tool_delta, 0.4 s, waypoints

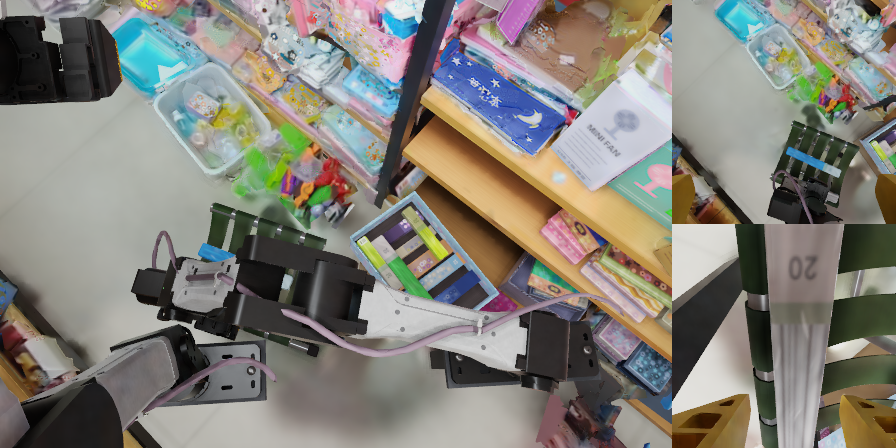R -184 908 98, 11 99 -4, 30 0 95, 44. L -266 378 262, -4 85 52, 100 1 6, 93. Camera 704, 0 96 28, 100 0 0

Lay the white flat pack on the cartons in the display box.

R505503521500502501500 L500500500500500500501
